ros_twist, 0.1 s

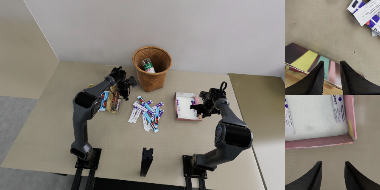R 273 -333 129, -1 0 -100, -13 -99 0, 28. L 389 152 104, 8 -4 -100, -87 -49 -5, 20. Camera -153 4 926, 56 2 -83, 8 -100 3

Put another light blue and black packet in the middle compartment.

right_twist: {linear: {x: 0.000, y: 0.000, z: 0.000}, angular: {x: 0.00, y: 0.00, z: 0.00}}
right_gripper: {position: 0.027}
left_twist: {linear: {x: -0.038, y: -0.211, z: -0.039}, angular: {x: 0.10, y: -0.03, z: -1.66}}
left_gripper: {position: 0.023}
